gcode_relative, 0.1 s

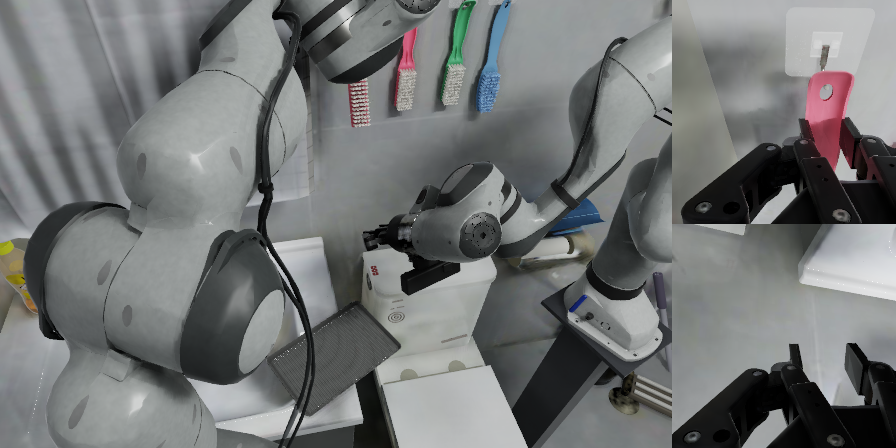R 299 -6 245, 75 -1 -66, 3 100 2, 37. L 462 -41 611, 81 -28 -51, -32 -95 0, 25. Camera -257 423 966, 61 -36 -71, -51 -86 0

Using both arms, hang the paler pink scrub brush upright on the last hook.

T1 G91 G1 X-5.3 Y2.5 Z-17.4 A1.1 B4.9 C1.5 S30.0
T2 G91 G1 X3.5 Y-1.0 Z-2.2 A-0.5 B-1.3 C-0.2 S0.1
